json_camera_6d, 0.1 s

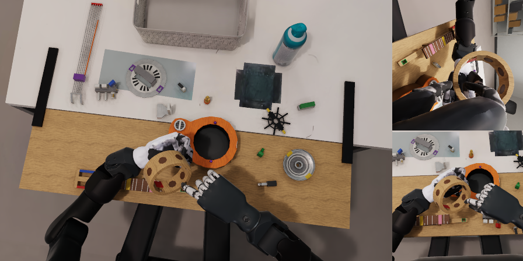R -23 130 802, -74 -20 64, -52 -44 -73, 18, tips -16 97 167, -16 141 177, -33 104 137, -39 104 115, -53 104 115. L -35 58 796, 27 16 -95, 71 -70 8, 9, tips 42 113 146, 40 154 143, 50 116 106, 63 116 91, 86 113 82. Camera 1038, 0 -20 -98
{"right": {"position": [-0.023, 0.130, 0.802], "rotation": [-0.426, 0.877, -0.221, -0.520, -0.437, -0.734], "gripper": 0.018, "thumb": [-0.016, 0.097, 0.167], "index": [-0.016, 0.141, 0.177], "middle": [-0.033, 0.104, 0.137], "ring": [-0.039, 0.104, 0.115], "little": [-0.053, 0.104, 0.115]}, "left": {"position": [-0.035, 0.058, 0.796], "rotation": [0.648, 0.700, 0.300, 0.714, -0.696, 0.083], "gripper": 0.009, "thumb": [0.042, 0.113, 0.146], "index": [0.040, 0.154, 0.143], "middle": [0.050, 0.116, 0.106], "ring": [0.063, 0.116, 0.091], "little": [0.086, 0.113, 0.082]}}

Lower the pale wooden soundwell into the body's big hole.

{"right": {"position": [-0.012, 0.131, 0.796], "rotation": [-0.434, 0.874, -0.218, -0.525, -0.442, -0.727], "gripper": 0.024, "thumb": [-0.016, 0.097, 0.166], "index": [-0.015, 0.140, 0.177], "middle": [-0.033, 0.104, 0.137], "ring": [-0.039, 0.104, 0.115], "little": [-0.053, 0.104, 0.115]}, "left": {"position": [-0.035, 0.058, 0.796], "rotation": [0.648, 0.700, 0.299, 0.714, -0.696, 0.082], "gripper": 0.000, "thumb": [0.042, 0.113, 0.146], "index": [0.040, 0.154, 0.143], "middle": [0.050, 0.116, 0.106], "ring": [0.063, 0.116, 0.091], "little": [0.086, 0.113, 0.082]}}
